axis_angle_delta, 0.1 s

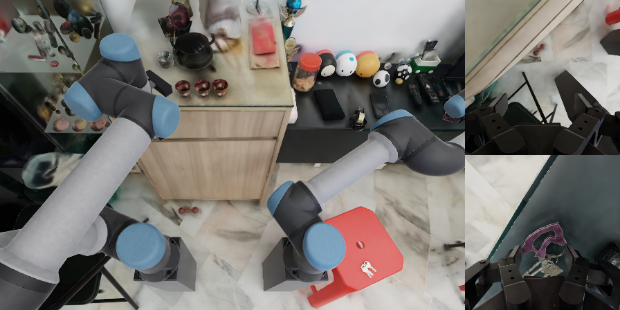R 619 -1017 172, 20 -28 -94, 82 58 1, 56. L 324 253 442, -3 1 -100, -67 -74 1, 85. Camera -152 18 1104, 51 -2 -86, 0 -100 2

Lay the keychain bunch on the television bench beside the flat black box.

right position: -0.1 0.0 -0.6; rotation: 0.93 0.35 -0.13 0.2; gripper: 1.6
